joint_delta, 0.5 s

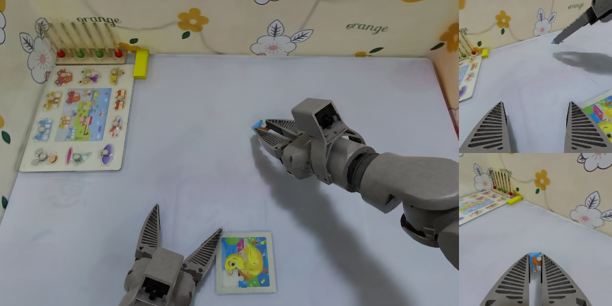R joints -25 -45 -57 -95 54 -39 7, 533 -37 63, 56 54 -63, 71 -71 3, 23. L joints 96 7 25 -141 6 63 15, 328 93 28, 81 -6 -59, -19 -97 -17, 119. Base. Camera 227 -5 591, 42 6 -91, 13 -99 0

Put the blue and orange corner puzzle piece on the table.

R519625522640523481384495 L497499501502500511500501 B500500500
